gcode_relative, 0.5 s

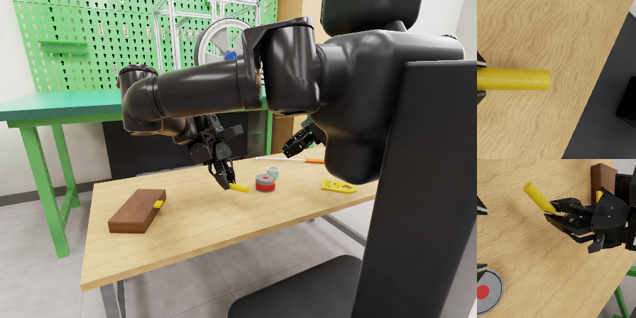R 300 -13 -131, 38 64 -67, 86 -50 0, 44. L 354 185 -236, -41 -24 -88, -47 88 -2, 20. Camera -348 493 120, 85 -42 -33, -44 -90 0

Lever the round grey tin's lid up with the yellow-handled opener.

T1 G91 G1 X0.0 Y0.0 Z0.0 A0.0 B0.0 C0.0 S43.5
T2 G91 G1 X-1.3 Y-96.3 Z37.7 A-3.3 B8.7 C29.4 S6.4
